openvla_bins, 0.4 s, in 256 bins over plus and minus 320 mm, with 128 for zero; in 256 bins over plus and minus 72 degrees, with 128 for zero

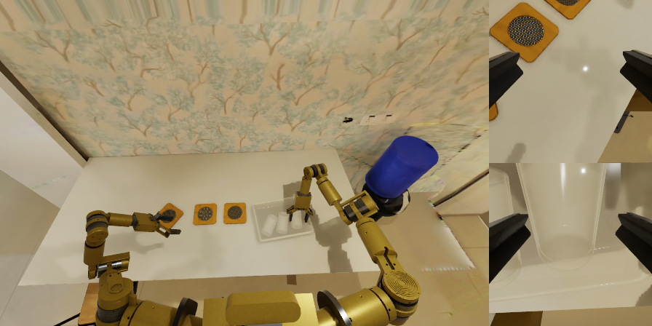R 328 356 1298, 0 82 57, 100 5 -6, 81. L -350 323 1092, 59 30 75, 60 45 -66, 91. Camera 1281, -2 -62 -78

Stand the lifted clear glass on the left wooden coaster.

128 132 131 128 128 128 202 128 128 128 128 128 128 255
